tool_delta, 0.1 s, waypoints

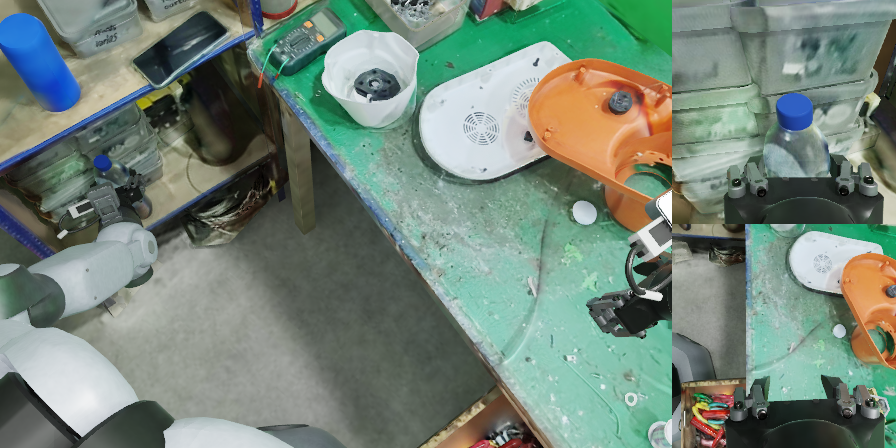R 285 676 191, -1 95 30, 81 -17 55, 59. L -443 1244 580, -31 59 74, 92 0 39, 67. Camera 999, 0 93 36, 100 0 0

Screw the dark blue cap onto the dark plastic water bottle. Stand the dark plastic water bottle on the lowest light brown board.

R500500500500500501501 L496500503500500500473
